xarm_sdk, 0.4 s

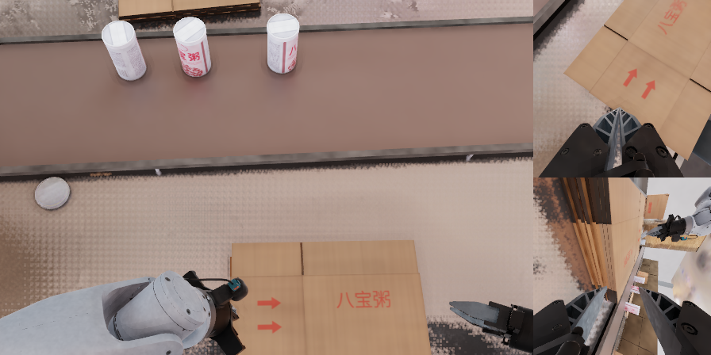R 292 -312 80, 42 86 -30, 2 32 95, 47. L 304 65 79, 19 -29 -94, -84 -54 0, 0. Camera 161 11 941, 41 -2 -91, -5 -100 0
right.set_servo_cartesian([292.2, -312.2, 80.2, 107.7, 6.7, 156.3])
right.set_gripper_position(480)
left.set_servo_cartesian([303.6, 65.0, 78.8, -179.9, -20.3, -57.1])
left.set_gripper_position(0)

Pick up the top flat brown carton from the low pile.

right.set_servo_cartesian([288.3, -312.0, 74.8, 107.8, 7.0, 156.8])
right.set_gripper_position(471)
left.set_servo_cartesian([301.7, 62.4, 74.7, -179.8, -20.2, -57.2])
